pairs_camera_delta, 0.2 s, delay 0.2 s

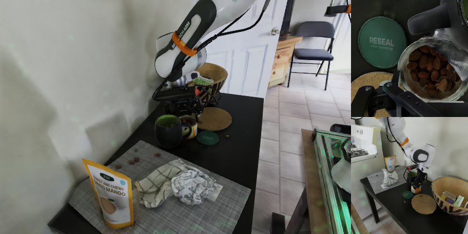R 48 26 850, 23 88 41, -94 10 32, 87. Camera 531, -4 -84 -55

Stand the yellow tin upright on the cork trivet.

position x=-6 y=-28 z=-6 rotation rx=-0.4 ry=-0.4 rz=-0.2 grip=-40
